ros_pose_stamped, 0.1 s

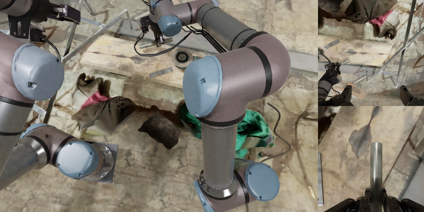R 596 101 205, -1 0 -100, 93 37 0, 23. L 377 357 573, 48 -1 -88, 2 100 -1, 87. Camera 1 42 1030, 30 2 -95, 11 -99 2
right_pose: {position: {x: 0.5963, y: 0.1013, z: 0.2054}, orientation: {x: -0.561, y: -0.828, z: 0.001, w: 0.003}}
right_gripper: {position: 0.0226}
left_pose: {position: {x: 0.3765, y: 0.3572, z: 0.5728}, orientation: {x: 0.007, y: 0.969, z: -0.005, w: 0.248}}
left_gripper: {position: 0.0873}

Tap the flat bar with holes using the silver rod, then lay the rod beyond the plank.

right_pose: {position: {x: 0.6399, y: 0.1038, z: 0.2654}, orientation: {x: -0.508, y: -0.861, z: -0.003, w: 0.001}}
right_gripper: {position: 0.0000}
